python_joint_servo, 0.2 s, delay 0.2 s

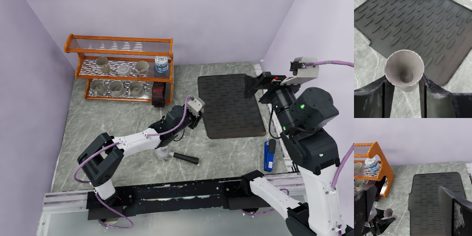R joints 17 53 89 -38 13 10, 257 -260 487, 100 6 -3, 5 -98 -17, 87. L joints -54 103 61 25 -2 1, 320 -111 160, 60 -75 -29, -78 -63 -1, 31. Camera -100 17 957, 45 -3 -89, -7 -100 0
right.servo_j([0.290, 0.917, 1.547, -0.669, 0.227, 0.169])
right.gripper.move(0.087)
left.servo_j([-0.936, 1.803, 1.070, 0.429, -0.034, 0.013])
left.gripper.move(0.031)

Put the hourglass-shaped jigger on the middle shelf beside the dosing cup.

left.servo_j([-0.671, 1.457, 0.844, 0.322, -0.004, 0.021])
left.gripper.move(0.012)
